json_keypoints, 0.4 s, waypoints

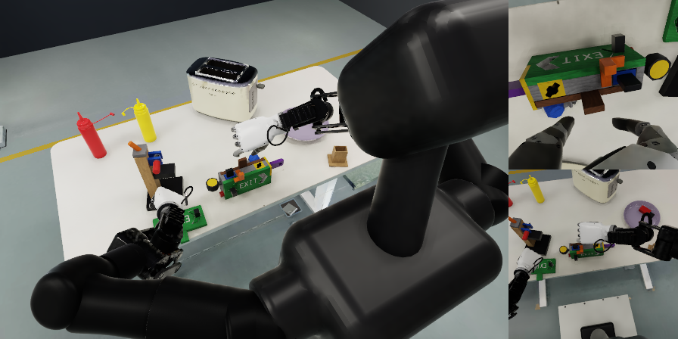R 472 -8 139, 25 16 -96, 15 97 20, 38, tips -21 113 186, -21 171 203, -34 117 152, -55 123 145, -76 129 139. L 437 257 32, 10 18 -98, 86 -52 0, 24, tips 21 133 171, 22 193 183, 30 145 130, 52 150 125, 74 154 119. Camera -105 274 811, 58 -31 -75, -47 -88 0
{"right": {"points": [442.1, -26.4, 253.8, 468.2, -35.8, 133.5, 476.6, 20.3, 144.8], "thumb": [-21.0, 112.9, 186.0], "index": [-21.3, 170.6, 203.0], "middle": [-33.8, 117.4, 151.8], "ring": [-54.9, 123.2, 145.2], "little": [-76.0, 129.3, 139.4]}, "left": {"points": [424.4, 235.7, 149.2, 455.5, 245.4, 31.6, 417.6, 268.2, 31.8], "thumb": [20.7, 132.9, 171.3], "index": [22.5, 193.3, 182.9], "middle": [30.3, 145.3, 130.4], "ring": [52.2, 150.1, 124.8], "little": [73.5, 154.0, 119.0]}}

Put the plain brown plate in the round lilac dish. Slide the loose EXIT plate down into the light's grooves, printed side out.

{"right": {"points": [423.1, 4.9, 237.6, 470.8, -30.4, 128.3, 474.0, 34.7, 128.1], "thumb": [-21.0, 113.0, 185.9], "index": [-21.3, 170.3, 203.0]}, "left": {"points": [424.7, 235.5, 150.7, 458.6, 243.3, 33.1, 415.3, 269.4, 33.2], "thumb": [20.8, 133.5, 171.3], "index": [22.5, 192.6, 182.9]}}
